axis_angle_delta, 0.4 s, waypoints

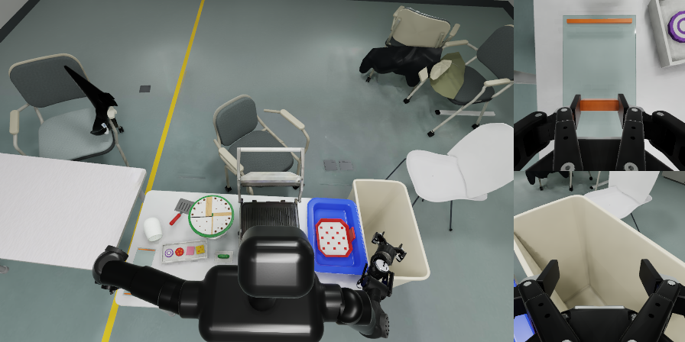R 374 -610 151, 72 -54 -44, -60 -80 -1, 87. L 169 569 45, 33 0 -95, -2 -100 0, 44. Camera -135 25 1423, 55 2 -84, 7 -100 2

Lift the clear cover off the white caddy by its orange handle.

right position: 0.0 0.0 0.0; gripper: 8.7
left position: 0.2 0.0 -1.1; rotation: -0.37 -0.87 -0.33 0.3; gripper: 0.0
